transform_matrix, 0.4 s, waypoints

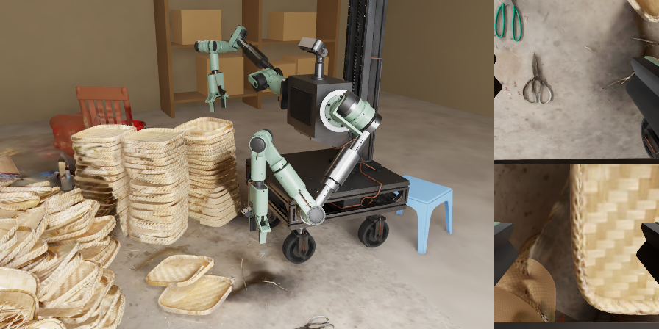R 258 -523 573, -6 -1 -100, 86 51 -5, 74. L 413 457 352, 1 1 -100, 1 -100 -1, 75. Camera 895 1678 1094, -32 -88 -34, -94 34 0
right matrix: -0.513 0.857 -0.059 0.258 0.858 0.513 -0.006 -0.523 0.025 -0.053 -0.998 0.573; gripper: 0.074
left matrix: 1.000 0.006 0.006 0.413 0.006 -1.000 0.009 0.457 0.006 -0.009 -1.000 0.352; gripper: 0.075

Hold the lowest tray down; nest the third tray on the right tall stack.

right matrix: -0.517 0.854 -0.056 0.259 0.856 0.517 -0.006 -0.522 0.024 -0.051 -0.998 0.626; gripper: 0.075
left matrix: 1.000 0.007 0.005 0.413 0.007 -1.000 0.009 0.457 0.005 -0.009 -1.000 0.352
